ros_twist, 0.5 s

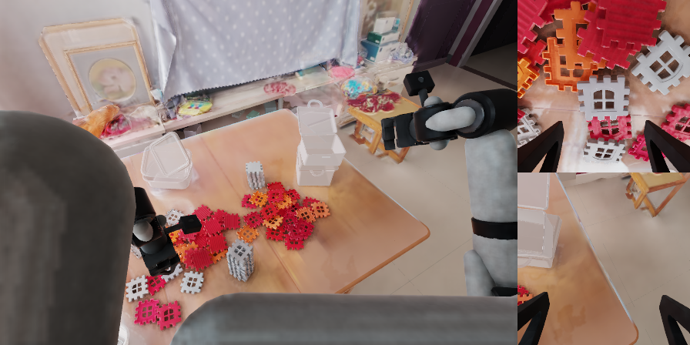R 546 -271 318, 73 -13 -68, 2 -98 21, 89. L 345 302 63, 0 0 -100, -83 -56 1, 66. Base. Camera 63 61 681, 69 1 -72, 2 -100 0

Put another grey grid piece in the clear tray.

right_twist: {linear: {x: 0.000, y: 0.000, z: 0.000}, angular: {x: 0.00, y: 0.00, z: 0.00}}
right_gripper: {position: 0.089}
left_twist: {linear: {x: -0.011, y: 0.007, z: -0.082}, angular: {x: 0.00, y: 0.03, z: 0.02}}
left_gripper: {position: 0.068}
cmd_vel: {linear: {x: 0.000, y: 0.000}, angular: {z: 0.000}}
